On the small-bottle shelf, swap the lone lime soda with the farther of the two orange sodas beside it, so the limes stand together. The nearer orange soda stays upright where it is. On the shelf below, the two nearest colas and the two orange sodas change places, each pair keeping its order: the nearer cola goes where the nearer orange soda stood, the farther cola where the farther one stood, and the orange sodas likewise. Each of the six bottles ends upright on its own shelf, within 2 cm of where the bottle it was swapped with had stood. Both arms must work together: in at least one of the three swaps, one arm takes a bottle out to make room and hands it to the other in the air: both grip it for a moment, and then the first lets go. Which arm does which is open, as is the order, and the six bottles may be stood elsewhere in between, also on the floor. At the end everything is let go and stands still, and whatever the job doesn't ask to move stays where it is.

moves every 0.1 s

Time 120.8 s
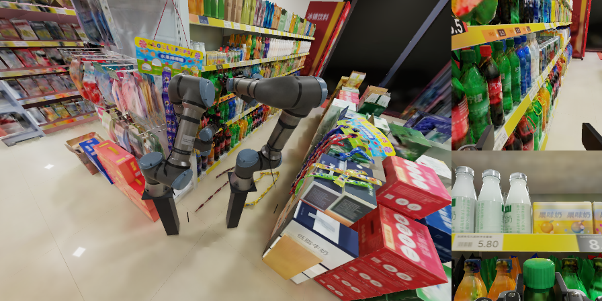C540 R496565534421473556558500582033 L504643513527521594596500473088

R493479509502500503490
R492479509501500503490
R492478509502500503490
R494483507
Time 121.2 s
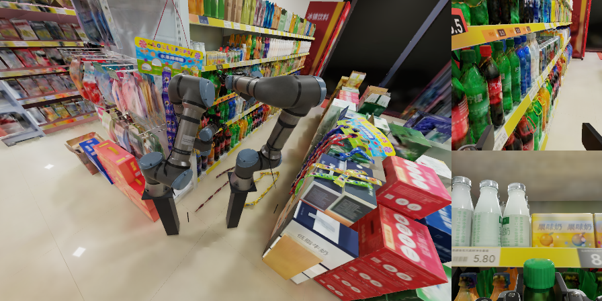C540 R495560536422470555558500582033 L504643513527521594596500473088

R492486508502500504490
R491488509504500506490
R491491509504500506490
R490494509505500507490
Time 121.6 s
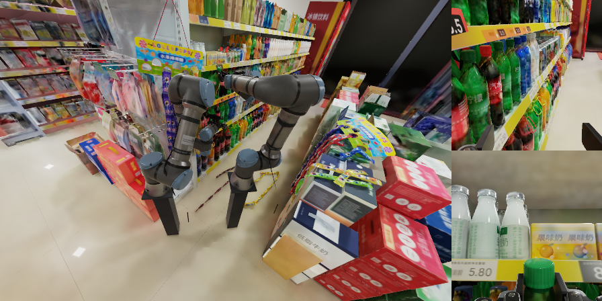C540 R493556538423465554558500582033 L504643513527521594596500473088

R490499508505500508490
R489502508506500509490
R489503508506500509490
R491503506505500507490
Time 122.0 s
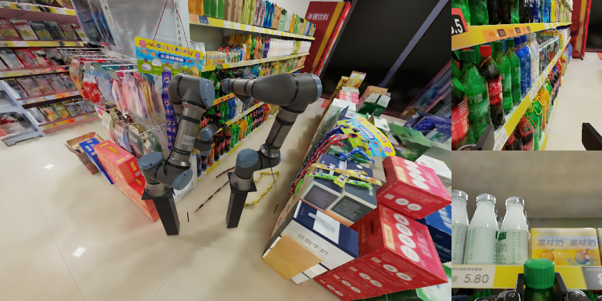C540 R490556540426457552558500582033 L504643513527521594596500473088

R491504506505500507490
R492504506504500507490
R492504505504500507490
R493503505504500507490
